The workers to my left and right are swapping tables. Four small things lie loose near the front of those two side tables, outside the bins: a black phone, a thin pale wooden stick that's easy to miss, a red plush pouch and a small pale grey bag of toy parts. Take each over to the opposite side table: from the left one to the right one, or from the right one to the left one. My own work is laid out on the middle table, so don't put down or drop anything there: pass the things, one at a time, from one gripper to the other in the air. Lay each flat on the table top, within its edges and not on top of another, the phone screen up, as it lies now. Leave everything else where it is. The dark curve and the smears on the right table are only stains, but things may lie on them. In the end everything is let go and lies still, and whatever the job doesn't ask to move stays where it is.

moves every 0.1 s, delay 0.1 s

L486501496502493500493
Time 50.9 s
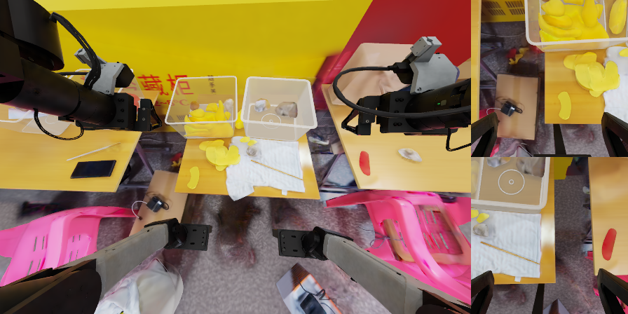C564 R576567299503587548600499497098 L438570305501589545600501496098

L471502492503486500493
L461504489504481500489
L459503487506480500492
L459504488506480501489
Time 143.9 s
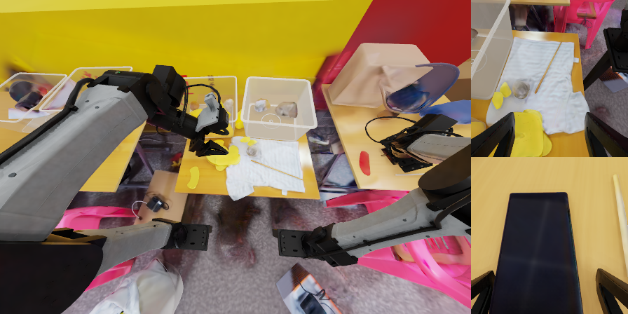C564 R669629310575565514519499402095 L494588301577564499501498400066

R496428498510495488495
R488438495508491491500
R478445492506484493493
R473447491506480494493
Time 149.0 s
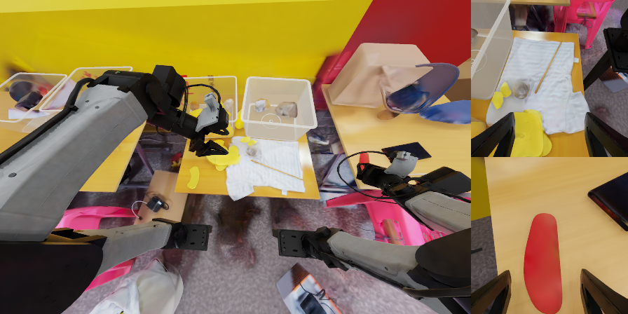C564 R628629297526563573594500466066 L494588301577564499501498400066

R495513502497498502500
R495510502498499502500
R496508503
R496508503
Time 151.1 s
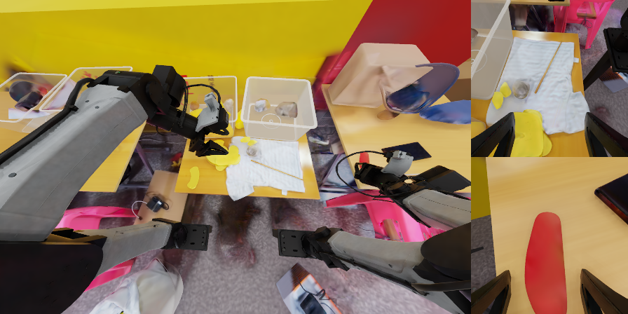C564 R628631299525563573595500468056 L494588301577564499501498400066

R499506496498501501483
R499506496498501501494
R499505496498501501494
R499505496498501501494
R500505496498501501504
R500505497
R500504497
R500505497
R500505497
R500504497
R500504497
R500505497
R500504497
R500504497
R500504497
R500504497
R500504497
R500480497504501496490
R500456497509501491490
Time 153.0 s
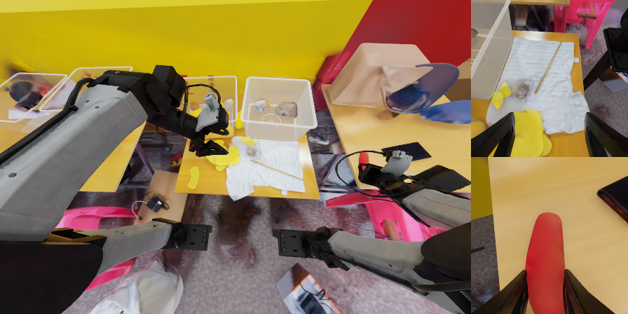C564 R627631299524563574595500469035 L494588301577564499501498400066

R498436498513499487504
R500420503518497483500
R492424502517492486490
R481436499513486491490
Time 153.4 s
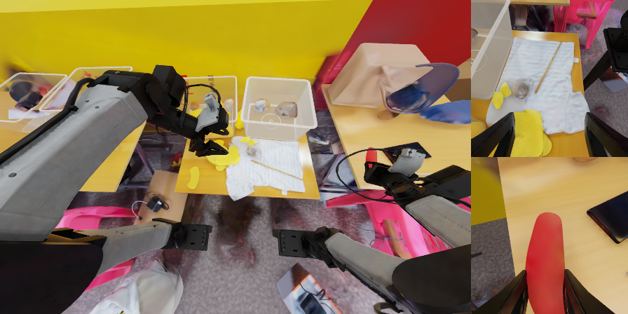C564 R625619297529557577595495468035 L494588301577564499501498400066

R471446500510480493504
R468445503510476491500
R467443506511474489490
R466444507512473488490
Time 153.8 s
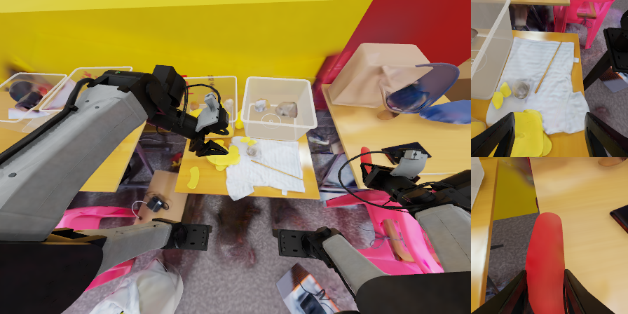C564 R613614293513559580598502483035 L494588301577564499501498400066

R464447508512473488504
R463450509512472488500
R462452510512472488490
R460454511512472488490
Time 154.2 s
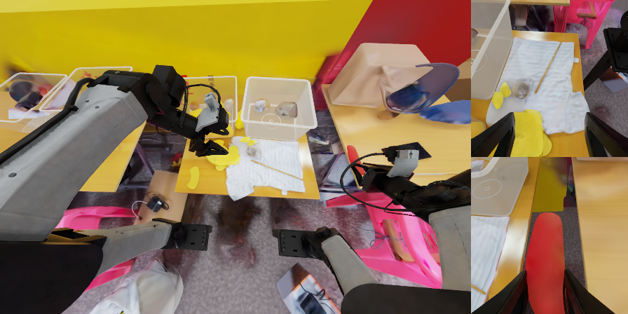C564 R599609292491560580600506506035 L494588301577564499501498400066

R460457511513473488504
R460459511513473489500
R460461510513474490490
R460463511513475491490
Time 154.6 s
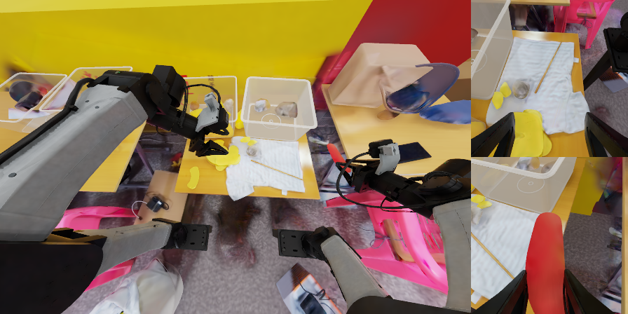C564 R586606292473560575595507529035 L494588301577564499501498400066

R460465511513475492504
R460466511513476493500
R460468512512476494490
R459470512512477496490
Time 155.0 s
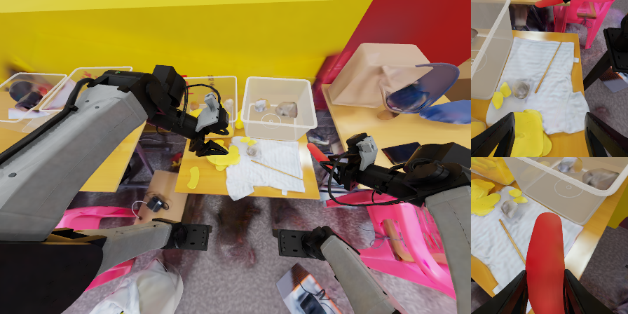C564 R569603293453561563582505556035 L494588301577564499501498400066

R459472512511478497504
R459473511509479498500
R459474512509479498490
R459475512508479498490
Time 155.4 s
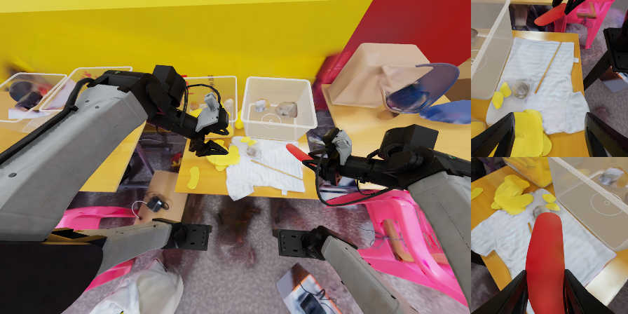C564 R554602295438562549565504576035 L494588301577564499501498400066

R459476512508480499504
R459476512508480499500
R459477512508480500490
R459476514508480500490
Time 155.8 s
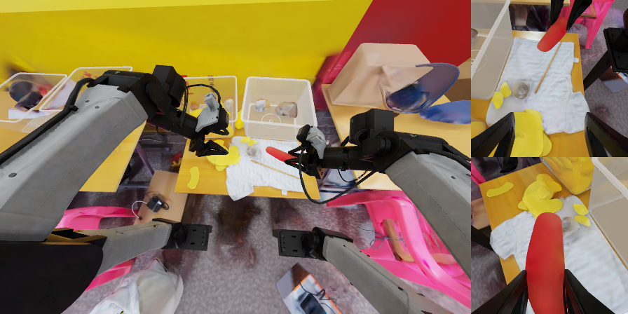C564 R540602295429564530543506590035 L494588301577564499501498400066

R458476514508480501504
R457476514508480501500
R459476513509482502490
R464476513509484502490
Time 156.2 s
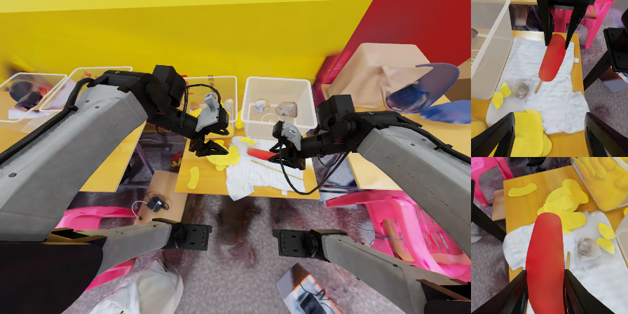C564 R526602297426566511522508597035 L494588301577564499501498400066

R470476512509487503504
R480476512510491504500
R483476511510494505490
R483475511510495505490
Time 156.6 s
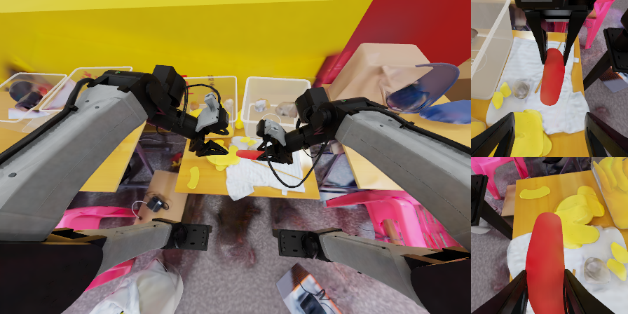C564 R518603298426568501509509599035 L494588301577564499501498400066

R482475510509495505504
R483476510508496505500
R485476511508496505490
R485476511508497505490
